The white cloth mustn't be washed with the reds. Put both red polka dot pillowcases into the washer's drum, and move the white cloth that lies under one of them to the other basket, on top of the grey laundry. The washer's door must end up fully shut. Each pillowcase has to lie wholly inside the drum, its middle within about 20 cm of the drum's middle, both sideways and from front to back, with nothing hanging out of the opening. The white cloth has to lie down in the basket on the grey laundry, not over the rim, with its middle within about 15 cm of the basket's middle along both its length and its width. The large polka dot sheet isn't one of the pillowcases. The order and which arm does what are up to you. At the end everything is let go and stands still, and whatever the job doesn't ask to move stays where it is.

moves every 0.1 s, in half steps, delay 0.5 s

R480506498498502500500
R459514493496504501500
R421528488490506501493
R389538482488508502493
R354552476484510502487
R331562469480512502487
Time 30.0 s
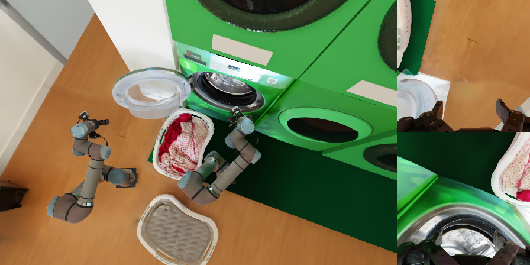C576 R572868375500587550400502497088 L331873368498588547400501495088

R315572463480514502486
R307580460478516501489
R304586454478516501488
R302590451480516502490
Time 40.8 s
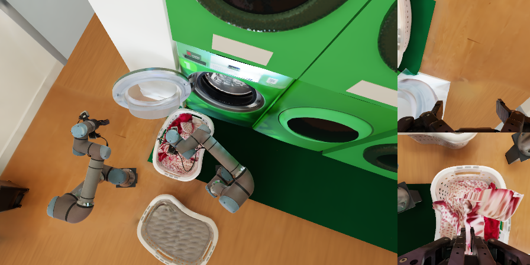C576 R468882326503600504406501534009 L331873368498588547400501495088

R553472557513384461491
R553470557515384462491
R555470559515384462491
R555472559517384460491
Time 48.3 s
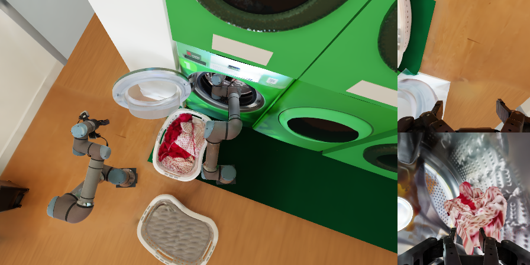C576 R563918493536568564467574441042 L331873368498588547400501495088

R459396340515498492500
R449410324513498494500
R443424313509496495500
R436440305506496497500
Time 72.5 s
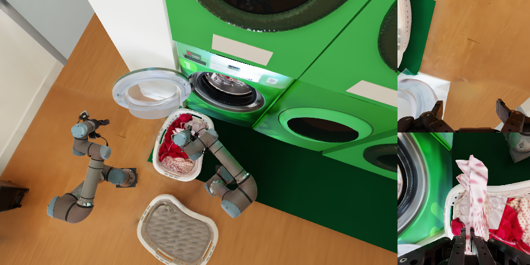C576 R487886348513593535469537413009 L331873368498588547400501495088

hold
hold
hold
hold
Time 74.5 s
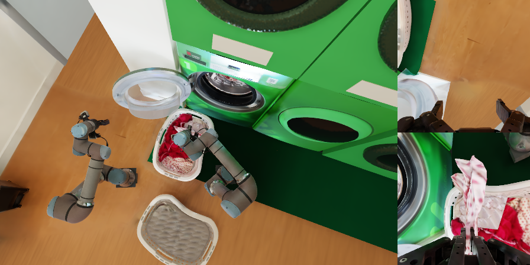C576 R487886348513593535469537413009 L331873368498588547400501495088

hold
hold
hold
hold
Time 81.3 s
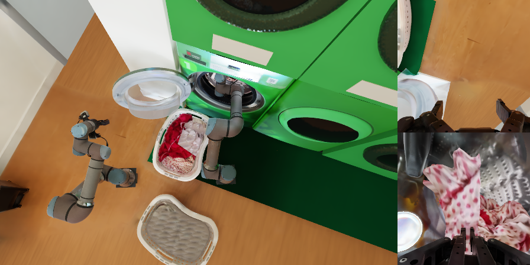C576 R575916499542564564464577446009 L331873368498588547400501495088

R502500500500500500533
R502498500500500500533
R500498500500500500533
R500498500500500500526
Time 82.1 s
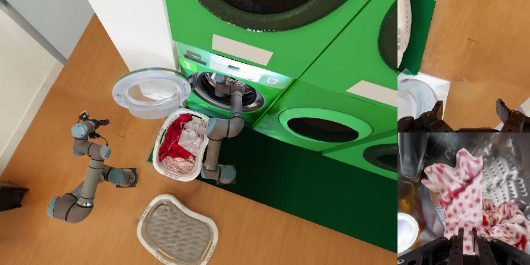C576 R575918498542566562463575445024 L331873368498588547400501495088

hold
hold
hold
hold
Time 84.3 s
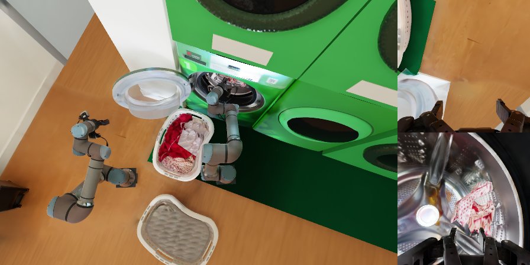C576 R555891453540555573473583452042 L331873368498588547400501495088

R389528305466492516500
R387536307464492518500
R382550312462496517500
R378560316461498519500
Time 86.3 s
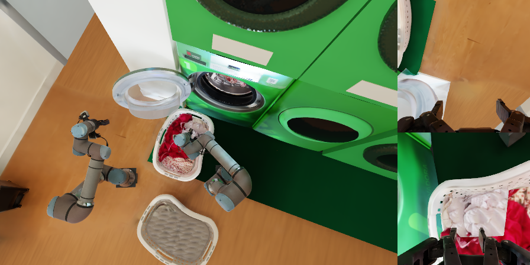C576 R484925350516594530452534419042 L331873368498588547400501495088

R481524477
R491514489
R497510494
R498506498
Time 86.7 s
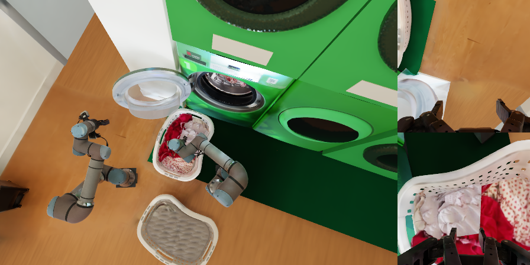C576 R472937337513597520447524419042 L331873368498588547400501495088

R500506498
R500504500
hold
hold
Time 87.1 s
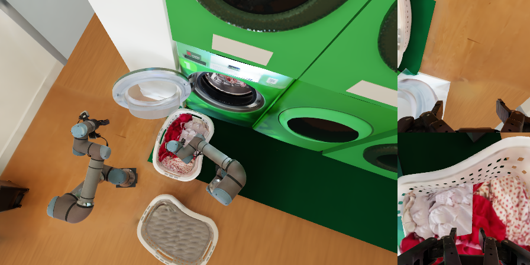C576 R469941334512598518445521419042 L331873368498588547400501495088

hold
hold
hold
R501518504
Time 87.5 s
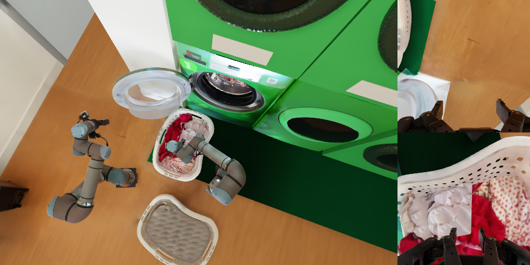C576 R468941333512598517445521419042 L331873368498588547400501495088

R503540506
R506578513
R508612519
R511642524
R513664528
R513670528
R513672526
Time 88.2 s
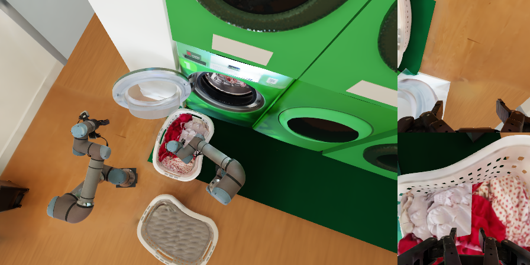C576 R468944334512598517445521419042 L331873368498588547400501495088

R511650522
R510628517
R507600511
R505578507
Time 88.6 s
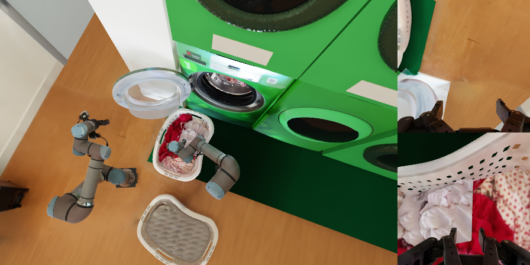C576 R469959337512598517445521419042 L331873368498588547400501495088

R503552504500500502460
R502532502500500502460
R502518500500500502460
R500508500
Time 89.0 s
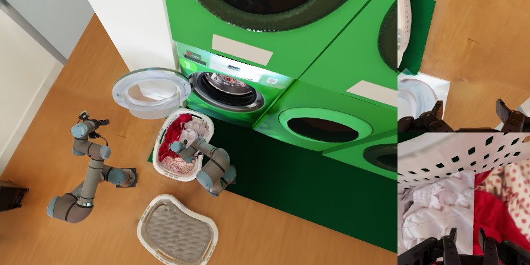C576 R471978339512598517445521419042 L331873368498588547400501495088

R500504500500500500469
R500502498500500500482
R500496496500500498491
R500496496500500498491
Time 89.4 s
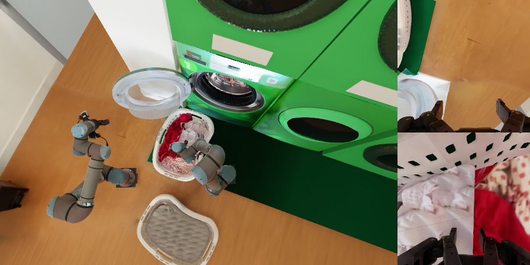C576 R471985340512598517445521419037 L331873368498588547400501495088

R500496496500500498491
R500496498
R500496500
R500496500
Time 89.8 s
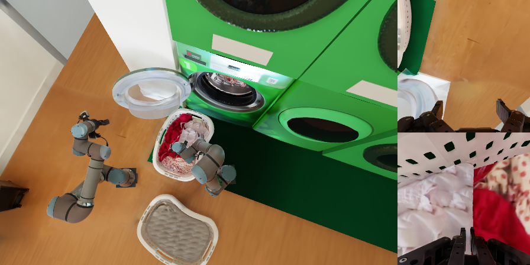C576 R471986340511598517445520419009 L331873368498588547400501495088

hold
hold
hold
hold
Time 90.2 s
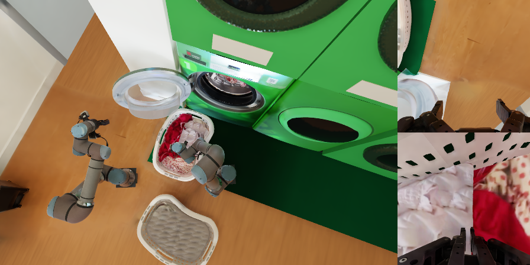C576 R471986340512598517445521419009 L331873368498588547400501495088

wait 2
R500480502 L498502518497504494494
R500458502 L494506535494506487494
R502422502 L487510569489512476481
R502392502 L482514597486516466481
R500366500 L476518628481522455470
R499346496500498500491 L469520649478526447471
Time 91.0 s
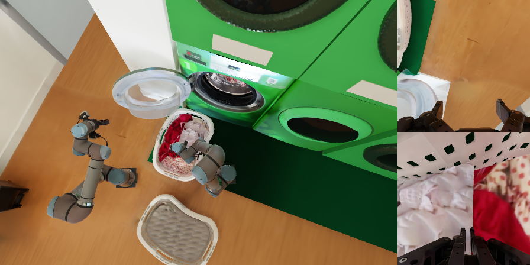C576 R471985340512598517445521419009 L331873368498588547400501495088

R494326487500494500491 L465522665475528442466
R488310480500492500491 L462524675473530438468
R484298470498490502491 L462524679472530436464
R478292463498488502491 L464526679472530436468
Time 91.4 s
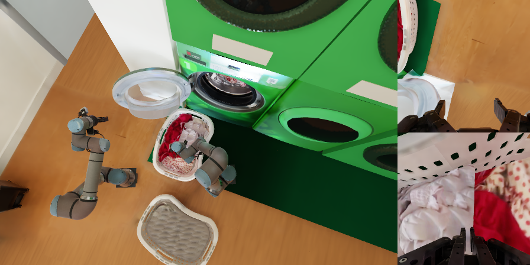C576 R471977340512598517445521419009 L331874374508590543400509499076

R474290452498484502491 L477526670472530434464
R469290444496482501491 L492524660472528434468
R464294435496478501491 L517522637473528438476
R459296428494474501491 L538520618473526440480
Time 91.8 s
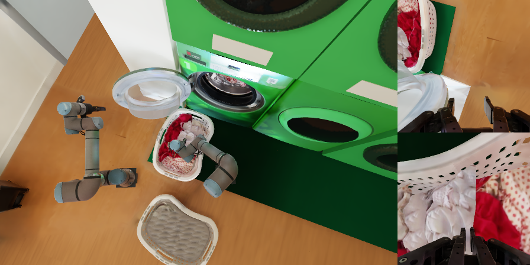C576 R470957339511598518447521418009 L327877393532590530405532508046

R455298422494472503491 L565518595475526442492
R454300418492470503491 L585516577475526444495
R456312420492472503491 L609514560476524447500
R457322424494472503491 L629514546476524447500
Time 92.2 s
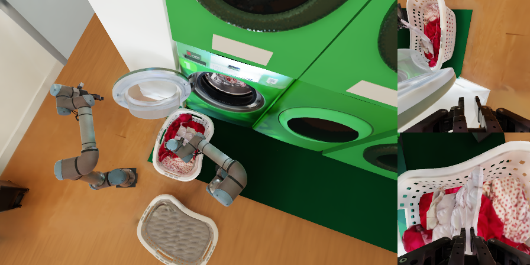C576 R467932334510598518451520415009 L325879414558580514419557514014

R464350435494476503491 L641512536476524449500
R470376446496480501491 L645512530476524451500
R481414461496486501491 L632510524479522457500
R487448474498492500491 L614508520483518462500
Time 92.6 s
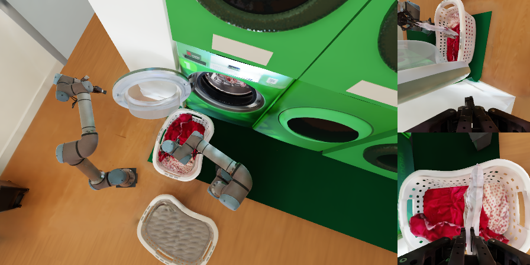C576 R461908326507598516461517410009 L331882426577564498437576515000

R494474485 L581506514489512474500
R495488491 L551504508492508483500
R499496496 L530502506495504491500
L514500504
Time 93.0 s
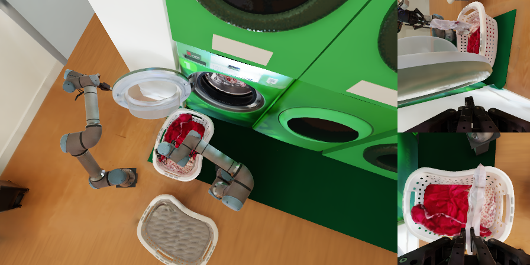C576 R456888317504599514471515405009 L349883431588543482458590512000

L508500503
L504500502
hold
hold
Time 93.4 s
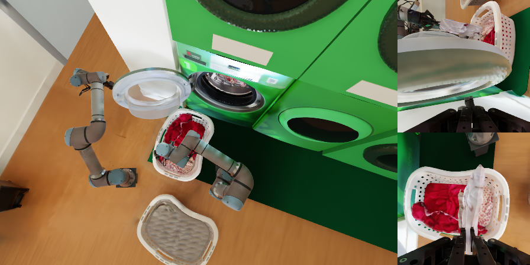C576 R456884316503599514473514405009 L359884432591533476469594509000

hold
hold
hold
R493502479498494500491 L501500478496502501500
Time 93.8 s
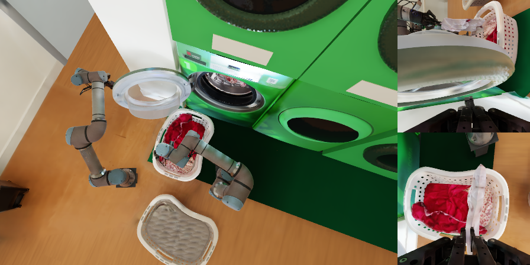C576 R456884315504599514473514405009 L359884433592532475469595508000

R487502458498490500491 L503502458490504503500
R474502416498478500491 L506502432483506504500
R464502381498470500491 L509498412479508503500
R455502343498462500491 L514498387479510505500
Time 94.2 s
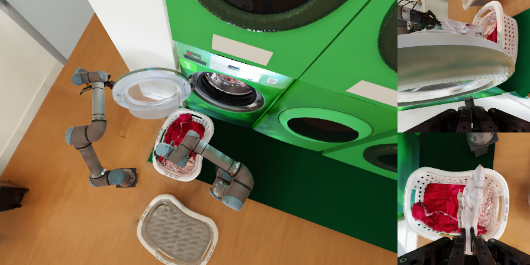C576 R456884315504599514473514405009 L360884433592532475469595508000

R446502316498456500491 L521498366479514507500
R442502299496452500491 L533500333491518511500
R440502289496450500491 L544502306501522512500
R438502283496448500491 L561504286520526515500
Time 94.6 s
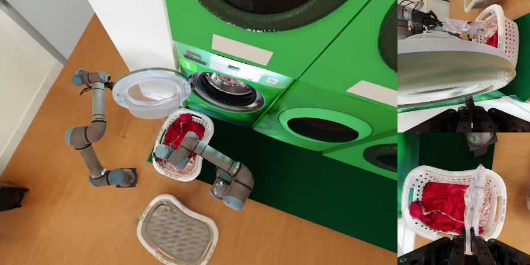C576 R454884311503599513477514404009 L360884429591532473469595505000

R439502281496448500491 L574506275538530515500
R437504279496446500491 L591510273557532513500
R437504279496446500491 L603512275573534511500
R437504277496446500491 L616516281584538506500
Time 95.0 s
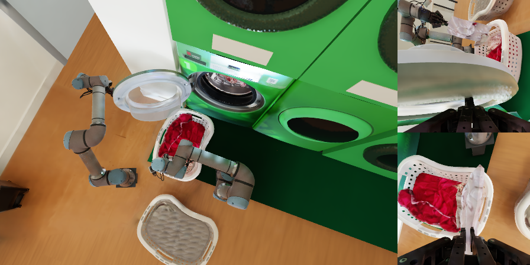C576 R448885291501599513493513401009 L362884414589532466466594500000

R437504277496446498491 L627518286593540501500
R437504277498446498491 L640520296596544494500
R437504277498446498491 L651520305595548486500
R437504277498446500491 L664522317589554479500
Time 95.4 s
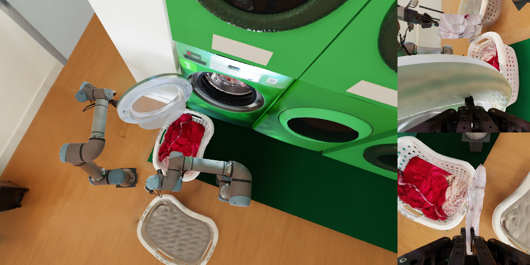C576 R440885265499599511515511402009 L371884388582542461462591517000

R439504277496446500491 L673522324584560472500
R441508277496448500491 L683522337574562469500
R445514276496448500491 L693522345567566466500
R463536282498452500491 L701522358561564465500
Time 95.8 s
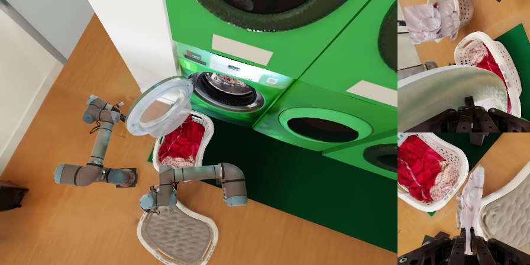C576 R432886239497600509536509407009 L387886363575557466466577554000

R480556288500454502491 L710524369555562466500
R513588316502464502491 L716524384550556468500
R538614343503472504491 L723524395546550469500
R566634377505482507491 L731526412542538473500
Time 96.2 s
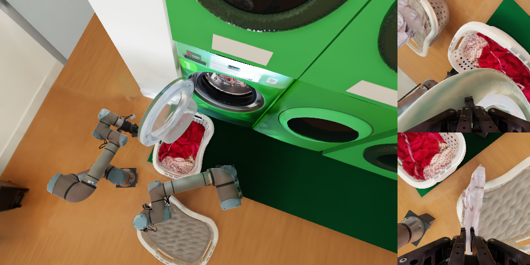C576 R425886212496600507556508418009 L408889343573561470490554583000

R587650402507488507491 L735526424537530474500
R605654416509494509491 L739528441533518476500
R616650424509496511491 L743526456529508479500
R628640425510498513491 L747526474523496481500
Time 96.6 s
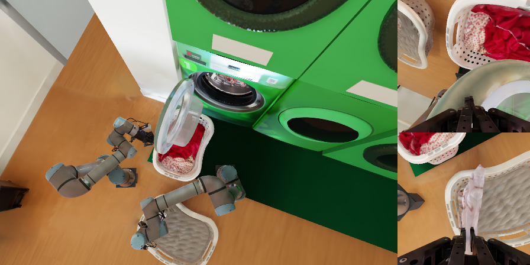C576 R422894185494600506571508431009 L436892326573559464522529593000

R634634426510500513491 L747528488518488484500
R638630424512500516491 L747530508512478487500
R640626425512500516491 L747532523509472489500
R634626428514500516491 L745534540505466491500
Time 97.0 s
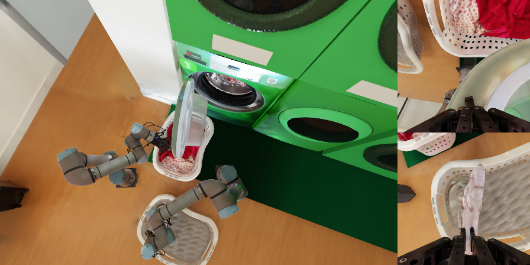C576 R431910174491599508574512434009 L461895319574557464534514593000

R627630431514500516491 L741534554501462490500
R614634440514500514491 L737534572497456490500
R604634444512500514491 L731536585495454489500
R591636451512500514492 L723536602493450489500
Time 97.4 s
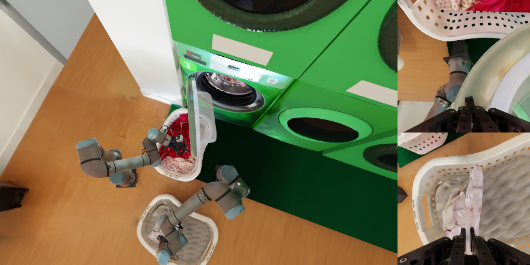C576 R446927164486598512574519435009 L490898317579555472531504595000

R584638456510500513491 L717536616491448489500
R578640459510500513491 L707538633490446487500
R573642461510500513491 L700538644488444486500
R563628465511500511492 L683536652488446484500
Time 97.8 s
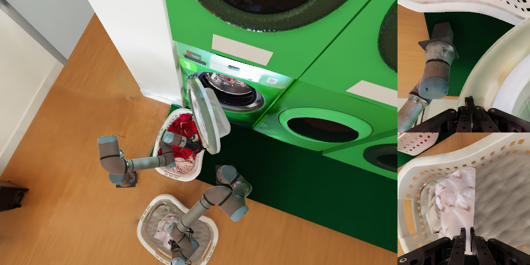C576 R461942156480596518572527436009 L519902323584552485517502599000

R554614470509500509492 L668536656488448484500
R539582481507500507492 L641532648490452485500
R526552487505500505492 L618530638492458485500
R515530494504500502533 L597526627494462485500
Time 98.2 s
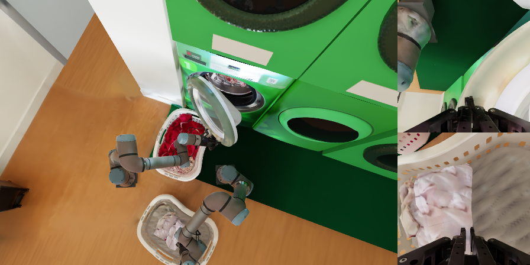C576 R472958150474594522570534438009 L546906337588547502496505600000

R508516497502500502533 L582524617494466485500
R504508499500500500533 L573522614494468485500
R502504498500500500533 L565520613494468485500
R502484498500500500525 L560520614494468483500
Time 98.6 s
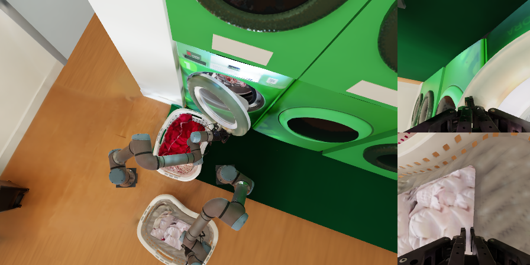C576 R478972147471592526569539439009 L567910354589542519475510596000

R504464499498500498511 L556520616496468481500
R508428497 L549520609496470483500
R509394491497500496500 L542518602496472483500
R513362490495500495500 L529514576498480488500
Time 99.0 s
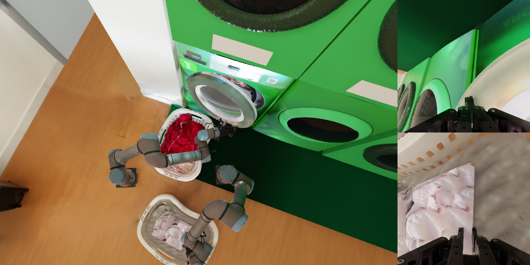C576 R480975146470592527568540439031 L579913370587537532460515591000

R518338488493500493500 L518510551499488492500
R518332488493500493500 L508506531499492496500
R520332488493500493500 L504504517
R517354490495500495500 L501502510
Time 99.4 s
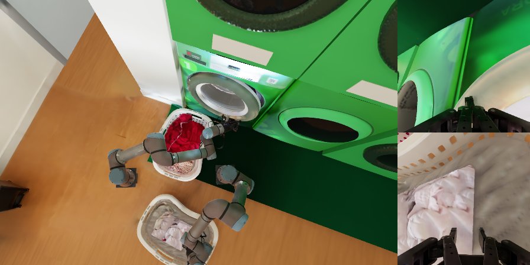C576 R480972146470592527569540439042 L585915381585532541452520585000

R515374492495498495500 L499502506
R511412495 L497502506
R506442497
R502464498
